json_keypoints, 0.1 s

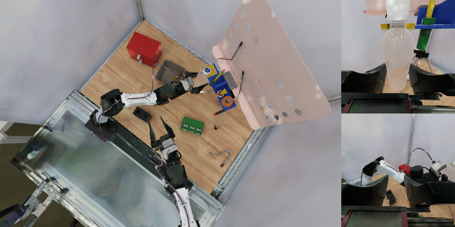R 191 -23 418, 46 85 27, 88 -48 1, 47. L 520 -68 297, 84 -46 28, -47 -88 -2, 59. Camera 170 -107 1087, 13 8 -99, 60 -80 1
{"right": {"points": [135.9, -124.5, 385.9, 162.0, -6.9, 418.0, 220.6, -39.0, 418.3]}, "left": {"points": [418.7, -12.9, 263.6, 501.4, -102.4, 296.8, 538.6, -32.8, 298.2]}}

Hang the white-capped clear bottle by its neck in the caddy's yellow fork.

{"right": {"points": [136.0, -124.4, 385.7, 161.8, -6.8, 417.8, 220.8, -39.1, 418.2]}, "left": {"points": [420.8, -13.8, 263.2, 513.2, -85.7, 295.9, 531.3, -51.8, 296.7]}}
